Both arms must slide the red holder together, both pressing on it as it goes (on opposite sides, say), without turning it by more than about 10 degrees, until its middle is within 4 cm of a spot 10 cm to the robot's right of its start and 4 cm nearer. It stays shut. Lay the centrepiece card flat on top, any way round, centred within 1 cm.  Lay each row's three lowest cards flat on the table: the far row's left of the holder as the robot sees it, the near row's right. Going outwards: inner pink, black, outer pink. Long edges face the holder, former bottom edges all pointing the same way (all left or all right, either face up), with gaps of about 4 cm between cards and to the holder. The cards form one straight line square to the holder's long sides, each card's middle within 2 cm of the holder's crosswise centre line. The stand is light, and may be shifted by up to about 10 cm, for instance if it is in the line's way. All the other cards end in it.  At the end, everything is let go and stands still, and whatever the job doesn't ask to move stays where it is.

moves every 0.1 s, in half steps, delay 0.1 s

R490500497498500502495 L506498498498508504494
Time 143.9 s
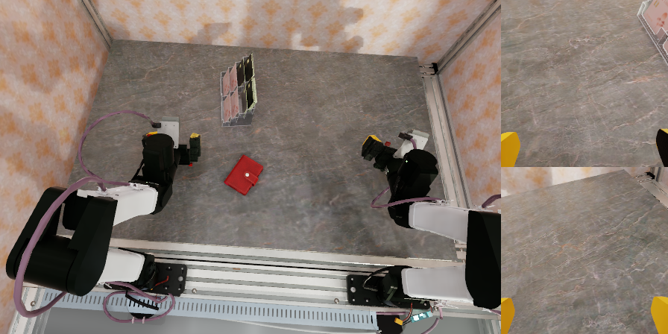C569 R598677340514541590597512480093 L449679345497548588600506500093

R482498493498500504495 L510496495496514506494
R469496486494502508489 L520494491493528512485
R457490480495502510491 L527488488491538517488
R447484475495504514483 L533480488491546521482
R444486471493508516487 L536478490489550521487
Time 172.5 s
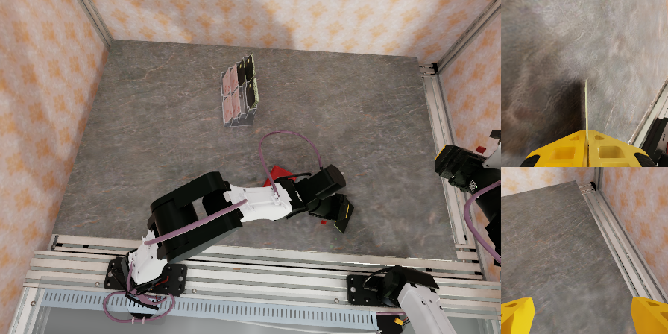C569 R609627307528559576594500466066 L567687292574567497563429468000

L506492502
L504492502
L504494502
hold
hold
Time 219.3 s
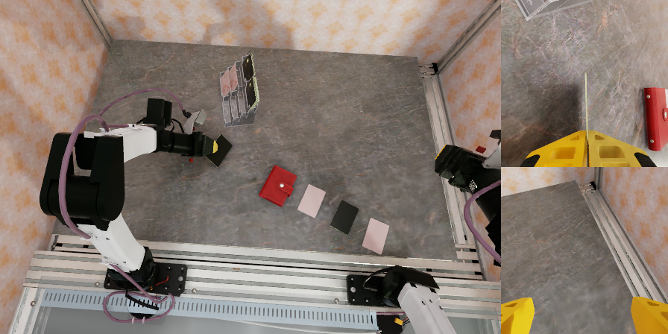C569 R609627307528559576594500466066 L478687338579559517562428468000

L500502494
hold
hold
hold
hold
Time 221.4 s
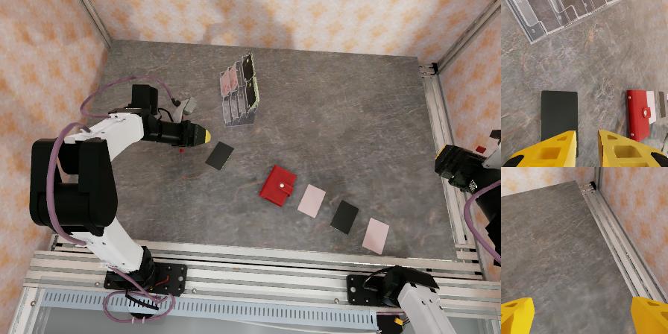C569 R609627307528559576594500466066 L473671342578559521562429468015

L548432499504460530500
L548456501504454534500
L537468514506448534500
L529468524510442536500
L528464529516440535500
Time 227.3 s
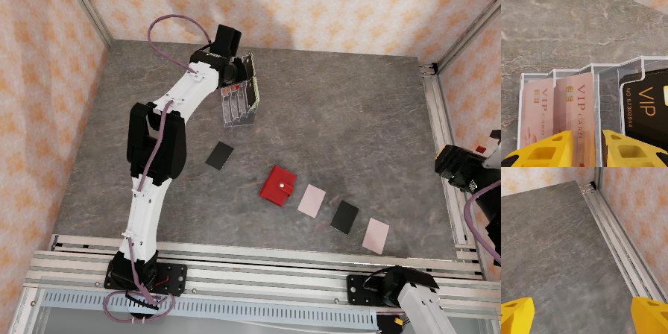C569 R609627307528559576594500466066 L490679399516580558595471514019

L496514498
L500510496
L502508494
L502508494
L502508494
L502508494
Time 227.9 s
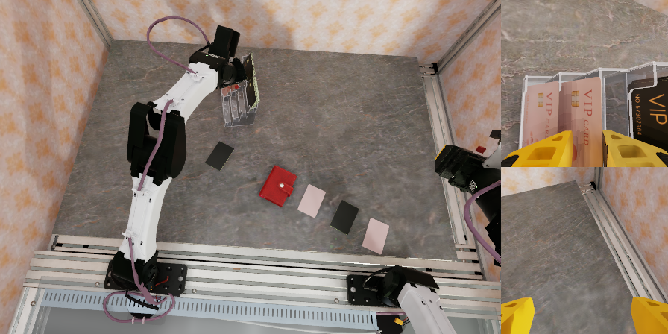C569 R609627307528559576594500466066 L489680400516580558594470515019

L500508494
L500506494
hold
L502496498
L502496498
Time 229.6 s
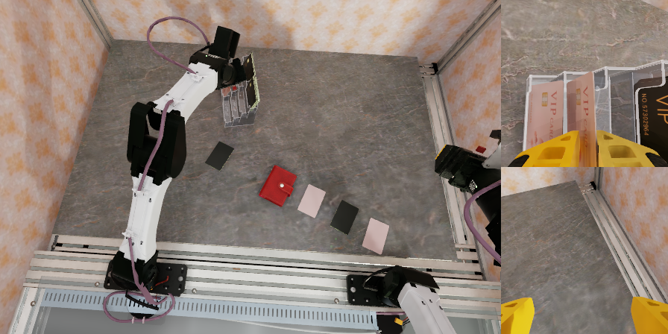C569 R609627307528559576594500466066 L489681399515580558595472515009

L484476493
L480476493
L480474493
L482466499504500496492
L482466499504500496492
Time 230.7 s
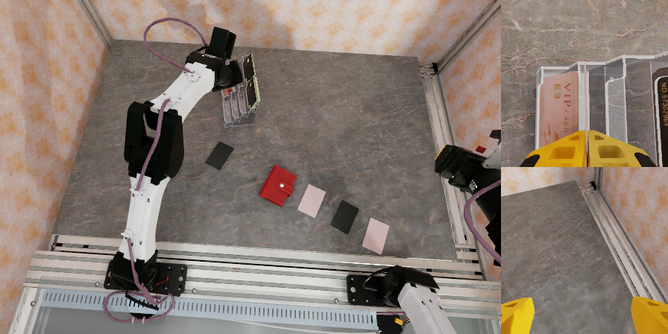C569 R609627307528559576594500466066 L486682397515583554595474515000

L476378507522498491500
L485388513522500491500
L493414512520500493500
L499430510516502493500
L499432510516500493500
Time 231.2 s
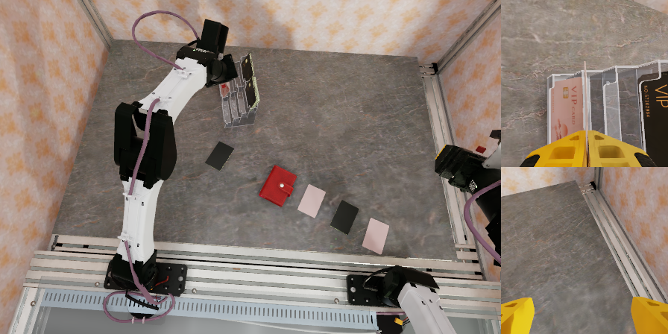C569 R609627307528559576594500466066 L483675396515581556595473515000

L499432510516500493500
L499436512516500493500
L499448510514500493500
L501470510510500495500
L502496508
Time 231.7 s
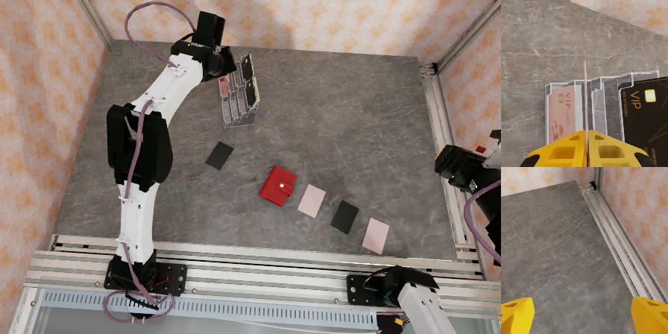C569 R609627307528559576594500466066 L482665397517577561594469513000

L504510506
L504512504
L502506504
L502506504
L502508502
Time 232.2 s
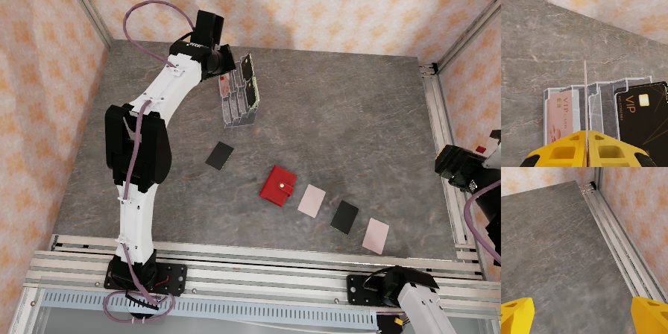C569 R609627307528559576594500466066 L482665398518576562594468513000

L502508502
L502508500
L502508500
L502508500
L501494480
L500480458
L504470424496506496500
L507440403502510492500
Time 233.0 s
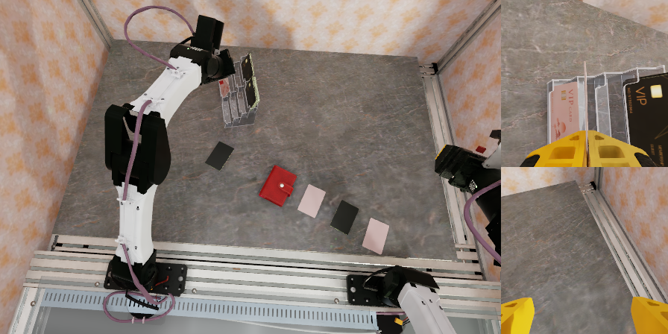C569 R609627307528559576594500466066 L481670392516580557594471514000

L518426391507518482500
L530432384509526477500
L539454378507530474500
L543472373503534474500
L545484373500536472500
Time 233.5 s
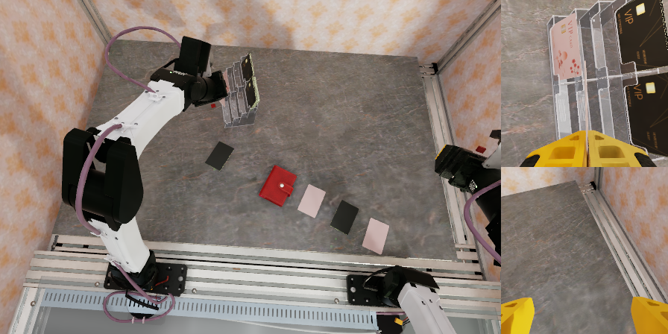C569 R609627307528559576594500466066 L481665367531579553592460505000

L547484373502540472500
L551490379502542468500
L556500383502544468500
L560514397500546466500
L563524406500548464500
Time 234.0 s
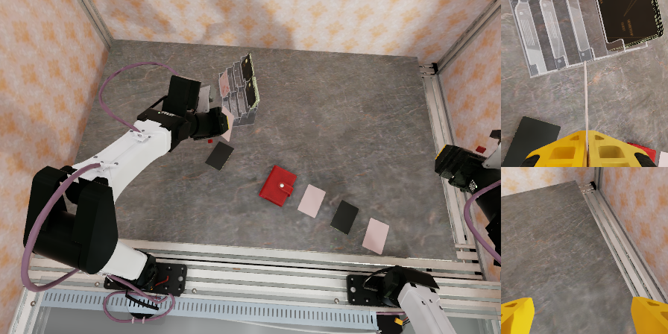C569 R609627307528559576594500466066 L487669343554574540583445489000

L564532416500548464500
L564534420502548464500
L559544437502542468500
L551560449502536472500
L536564466501526480500
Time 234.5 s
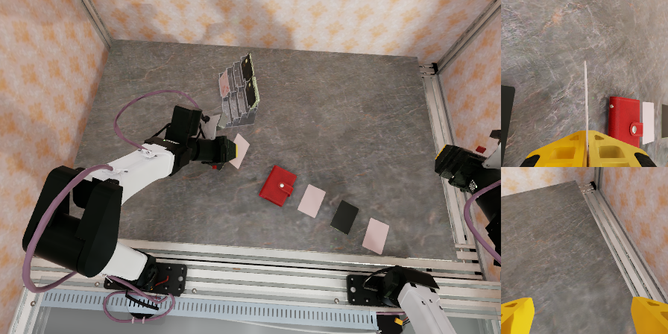C569 R609627307528559576594500466066 L495680330574564523568431474000

L527554477503518486500
L521524489505512490500
L520506493506510492500
L516498491504508494500
L513502485500508496500
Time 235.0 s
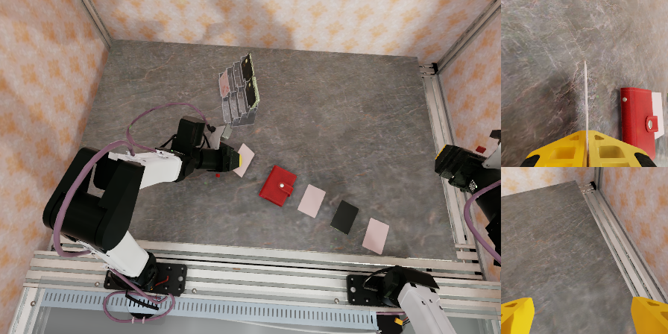C569 R609627307528559576594500466066 L496687329577559522563429470000

L511506483498508498500
L511508481496508498500
L509508483496506498500
L503508488
L502506492
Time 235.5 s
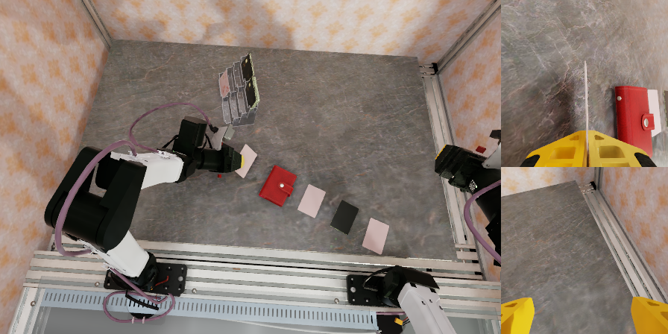C569 R609627307528559576594500466066 L498687327579559519561428468000

hold
hold
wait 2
L500500500500500500514
L500500500500500500510
L500500500500500500506
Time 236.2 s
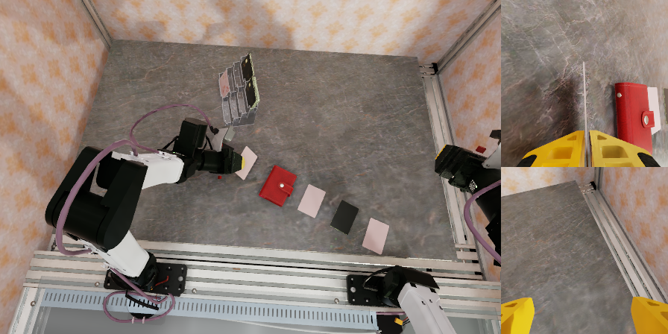C569 R609627307528559576594500466066 L498687327579559518561428468011

hold
hold
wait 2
L494496502500500500506
L488492507500500500506
L477478513
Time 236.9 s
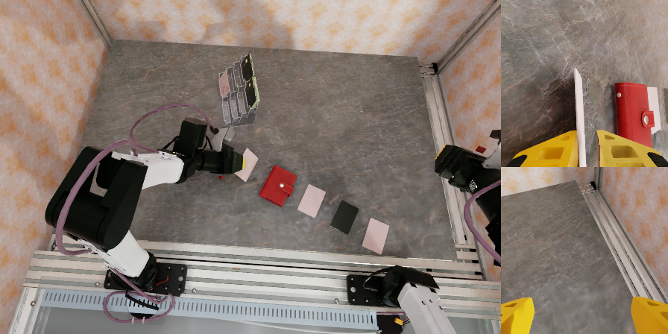C569 R609627307528559576594500466066 L498687326579558518561428467015

L467466518
L467436522
L475404525
L485370525506494504500
L485356523504490508500
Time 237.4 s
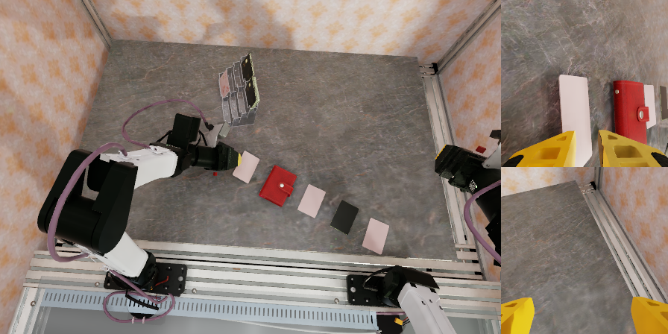C569 R609627307528559576594500466066 L495679329579559517561428467015

L481384523503476520500
L477422523500464530500
L475454521498454538500
L477462523498450540500
L474456533504446542500
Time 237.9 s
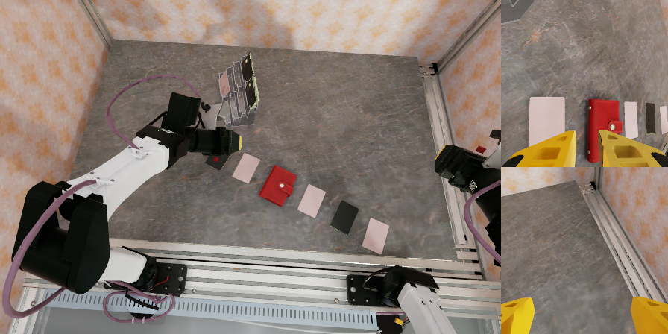C569 R609627307528559576594500466066 L495666332568568528574438474015

L468448542508444542500
L466448544510442541500
L462450542512440541500
L460458542512440541500
L458466542512440541500
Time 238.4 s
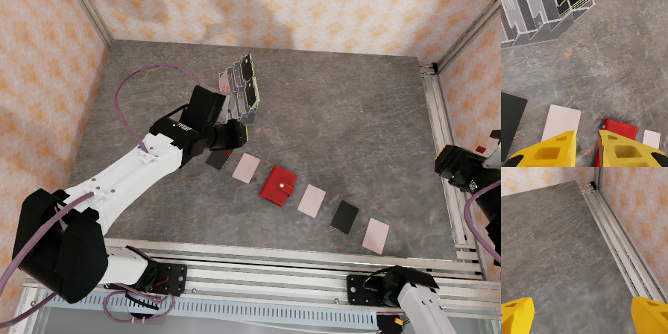C569 R609627307528559576594500466066 L496660336542579545590457491015

L452480573510442540500
L448492603508446538500
L441498631508458530500
L442496643507468522500
L434494652507476516500
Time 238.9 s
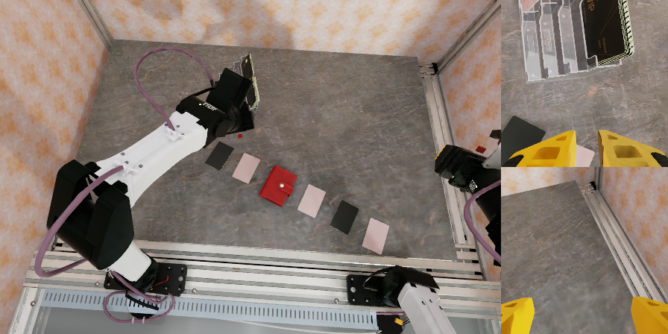C569 R609627307528559576594500466066 L495663354519582553596472509015

L438490652507484512500
L446494645505490510500
L452498639503494510500
L460514616500496508500
L463530594498496508500
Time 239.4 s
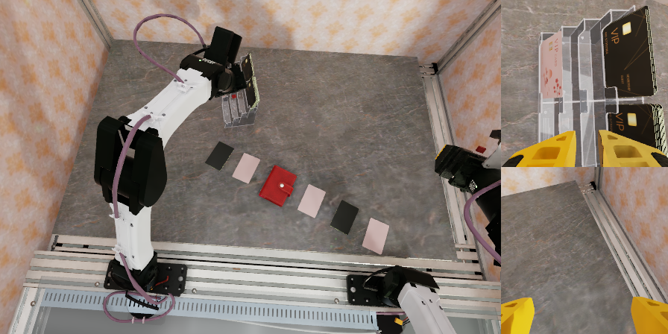C569 R609627307528559576594500466066 L488665386513580558595474514015

L467542564496496506500
L471542550496496506500
L470536542498496506500
L470526542500494504500
L470506534504494504500
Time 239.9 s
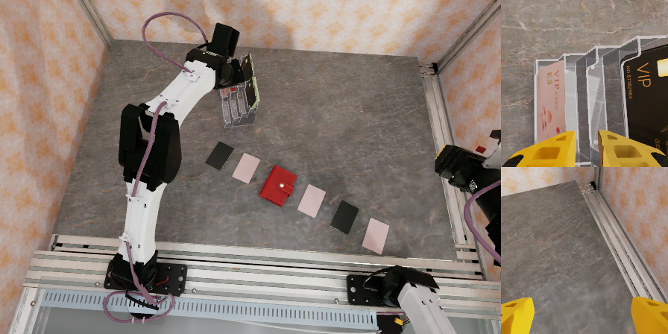C569 R609627307528559576594500466066 L487677394513583555596476514015

L471492526504494504500
L473480522506494502500
L475478519506494502500
L475478519506492502500
L475478519506492502500
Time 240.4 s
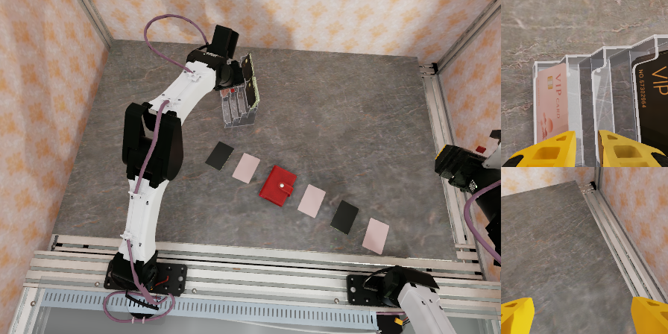C569 R609627307528559576594500466066 L487679395513583554596476513015

L477480519506492502500
L481488513504494504500
L490498503
L496504498
L496506498
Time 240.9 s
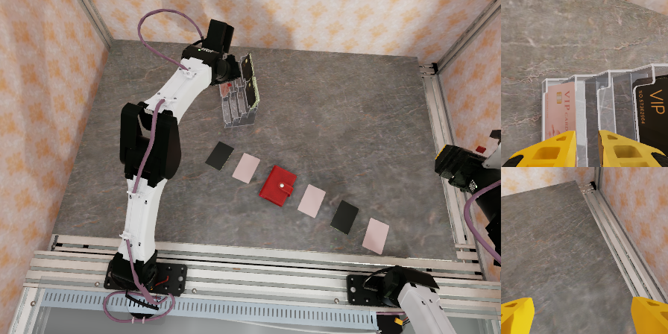C569 R609627307528559576594500466066 L484676398512581557596475515015

L498506496
L500506496
L502506496
L502506496
L504506496
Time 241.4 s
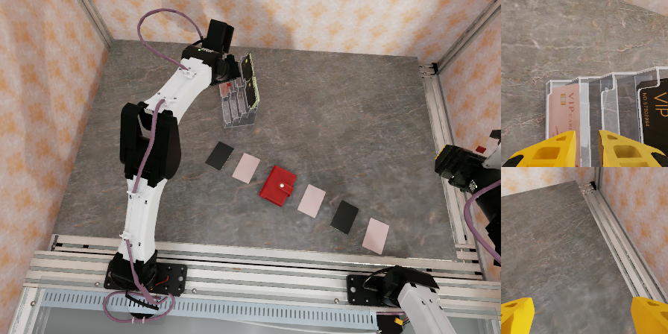C569 R609627307528559576594500466066 L484675398510581558596477516015

L502506496
L502506496
L500504496
L500504498
L500504498
L500504498
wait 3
L500516498496500500500
L500530498494500500500
L500530498494500500500
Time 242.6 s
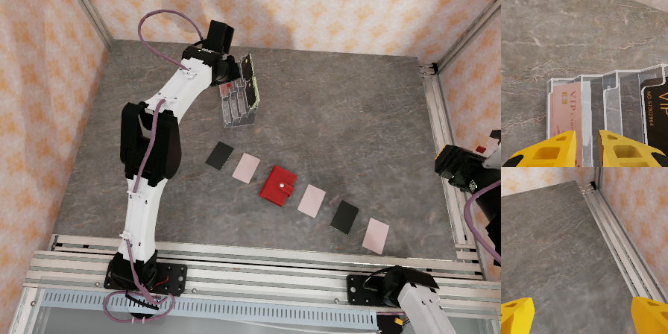C569 R609627307528559576594500466066 L483678398510582556596477516015

L500528500494500500500
L500520500
L502516502498500500500
L502508504
L502510504498500498500
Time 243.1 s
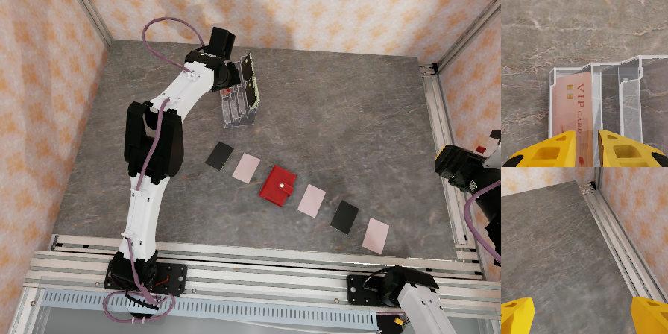C569 R609627307528559576594500466066 L483684397509585553596479517015

L500510504
L502512504
L500514502498500500500
L500516502
L500516502
L500516500
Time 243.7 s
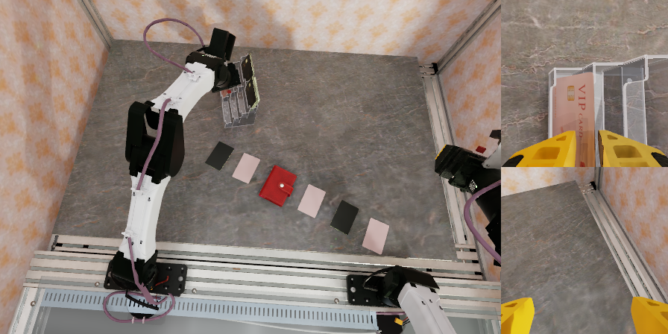C569 R609627307528559576594500466066 L483685397508585553596480517015

L500516500
L500516500
L500516500
L500516500
L500514498
L500510498
L500508496
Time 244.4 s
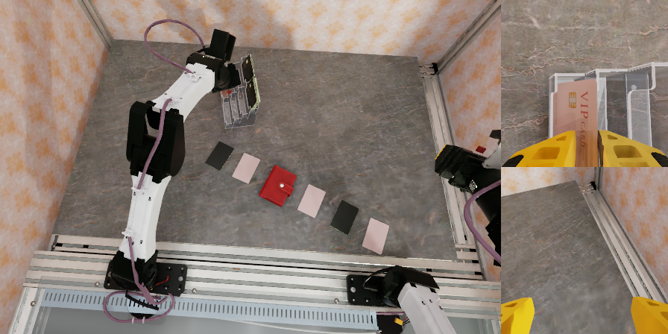C569 R609627307528559576594500466066 L483686398508584553596479518015

L500504496
L500504494
L500504494
L500504494
L498504494
L498502494
L498502496
L498502496
hold
L502496492498500500494
L503492488498500500494
L497486488498500500495
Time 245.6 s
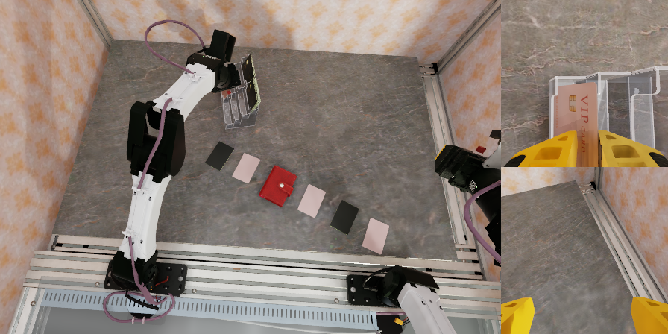C569 R609627307528559576594500466066 L483686398508584553596480517013

L489480487
L483478485498498498495
L477478483
L475484483496498498495
L479488485
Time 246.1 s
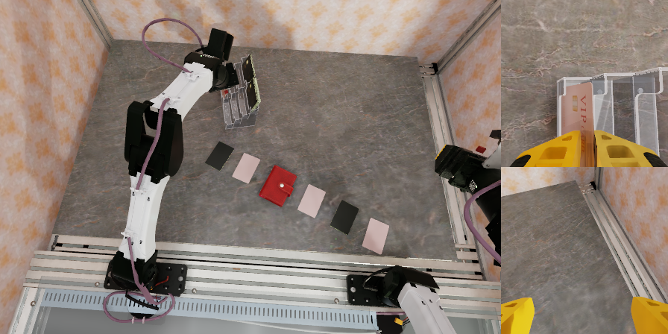C569 R609627307528559576594500466066 L481685397507584553597481517006

L485492485496498496494
L493492484
L497486488
L497484488
L495470488502500496500
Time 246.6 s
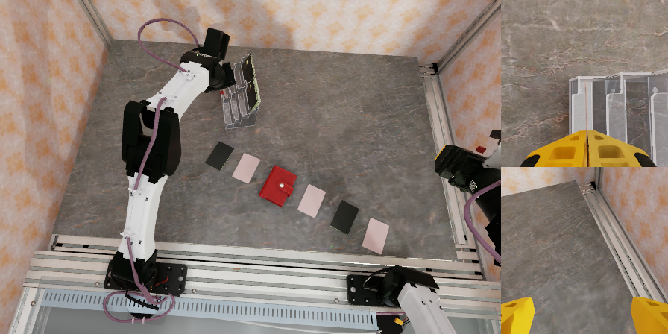C569 R609627307528559576594500466066 L479685397507585552597482518000

L493456488504500494500
L489426487510500493500
L483396489514500491500
L486398495516500491500
L492402504518500491500
L499412512520498491500
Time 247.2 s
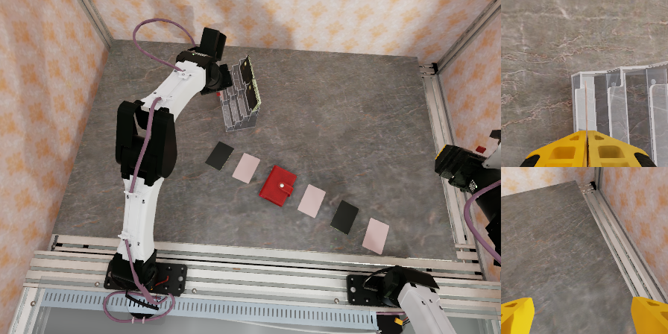C569 R609627307528559576594500466066 L477682393507587549597482518000

L501420512518498493500
L501422514518498493500
L501422514518498493500
L501424514518498493500
L501432514518498493500
L501454512512498493500
